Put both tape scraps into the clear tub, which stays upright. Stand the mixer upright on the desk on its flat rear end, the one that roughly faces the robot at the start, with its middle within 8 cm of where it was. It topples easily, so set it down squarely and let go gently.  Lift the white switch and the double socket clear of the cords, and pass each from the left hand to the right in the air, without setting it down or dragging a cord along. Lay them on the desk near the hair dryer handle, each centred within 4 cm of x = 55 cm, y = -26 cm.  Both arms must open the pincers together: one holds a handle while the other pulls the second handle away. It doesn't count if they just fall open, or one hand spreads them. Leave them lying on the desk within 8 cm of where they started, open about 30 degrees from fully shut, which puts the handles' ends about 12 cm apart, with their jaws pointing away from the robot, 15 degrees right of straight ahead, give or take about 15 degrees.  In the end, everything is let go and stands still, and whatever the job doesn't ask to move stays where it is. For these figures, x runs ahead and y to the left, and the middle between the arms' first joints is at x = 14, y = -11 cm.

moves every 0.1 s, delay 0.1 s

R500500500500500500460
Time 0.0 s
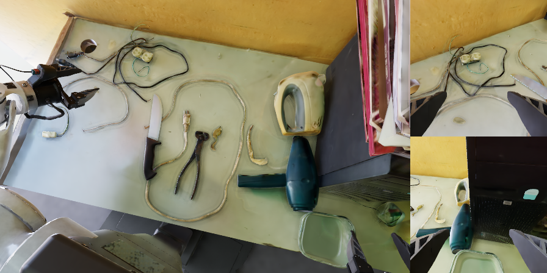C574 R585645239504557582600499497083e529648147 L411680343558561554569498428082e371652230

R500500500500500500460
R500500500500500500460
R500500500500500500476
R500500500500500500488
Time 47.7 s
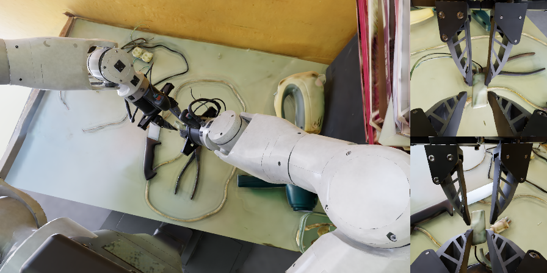C574 R483687308448579532552500586018e550574253 L479687311553578468449500414028e387590302

R502501501
R502501501
hold
hold
hold
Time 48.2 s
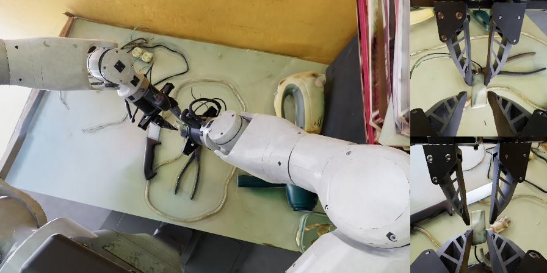C574 R483687308448579532552500586018e550574253 L479687311553578469449500414028e386589301

hold
L494489504e493498496
L484469510e480494486
L484463512e477494484
L494479507e489498492
L500495501
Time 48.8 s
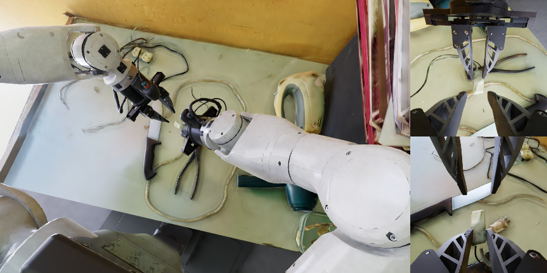C574 R483687308448579532552500586018e550574253 L474677315553579469449500414028e380588297

hold
hold
hold
L500500499499501500526
L500500499499501500526
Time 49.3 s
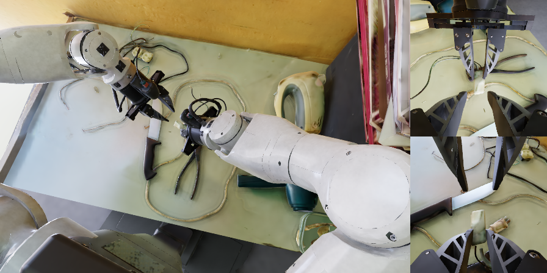C574 R483688308448579532552500586018e550574253 L474676314553579468449500414034e380588297

L500500501500500500514
hold
hold
hold
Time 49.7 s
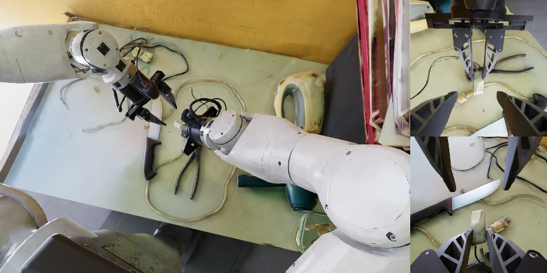C574 R483688308448579532552500586018e550574253 L474676314553578468449500414053e380588297

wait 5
L499500503501498500500e497500498
L495499511503492500500e492498493
L489498521505486499500e485496487
L483497527506480499500e479497482
L479497532507476499500e475500477
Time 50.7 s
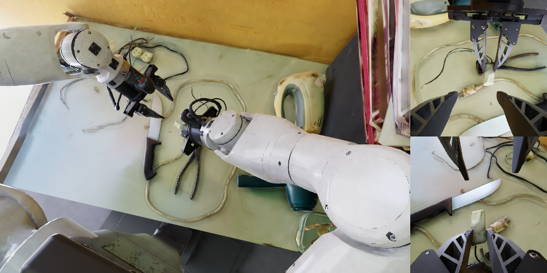C574 R483688308448579532552500586018e550574253 L470676322558579481463505407053e375587293

L477496531507474497500e473505474
L477497528507472497500e473510472
L479498522506473497500e475517473
L485498514505476496500e479522475
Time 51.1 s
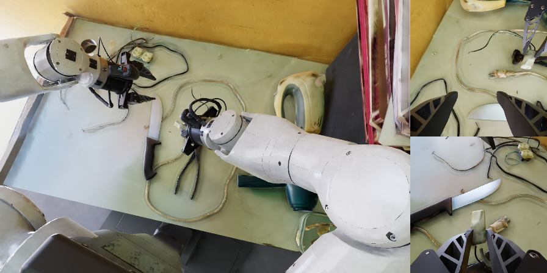C574 R483688308448579532552500586018e550574253 L460675336561578515503516401053e365590283

L492500507503479495500e483526479
L499500500502483496500e488528484
L505500496502487497500e493527489
L509499493501491497500e496524493
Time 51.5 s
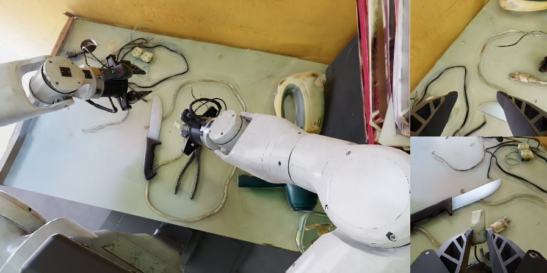C574 R483688308448579532552500586018e550574253 L456675339557573537533520408053e358600275

L510499493501494497500e499515497
L507498495501497498500e500509499
L503500496e500504500
hold
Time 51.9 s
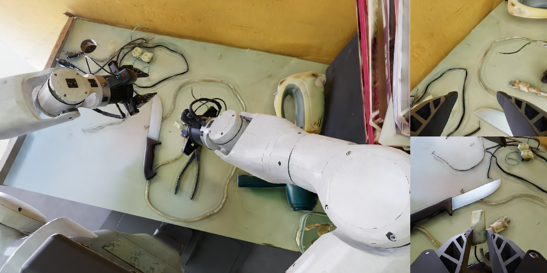C574 R483688308448579532552500586018e550574253 L459675337556571542541521411053e357607273

hold
hold
hold
L500500501499499500500e500507499
L499500507499496497500e500509499
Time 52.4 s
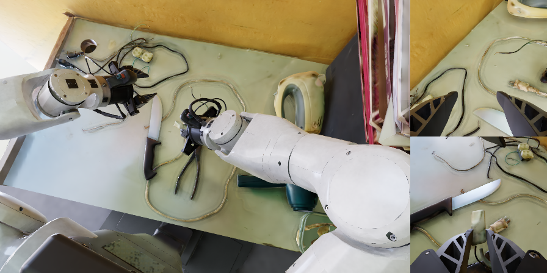C574 R483688308448579532552500586018e550574253 L459675337556571542541520411053e357608273

L498499517498491494500e501510499
L495502524497487492500e502513501
L494502530496484490500e503515501
L492505534495480488500e505518503
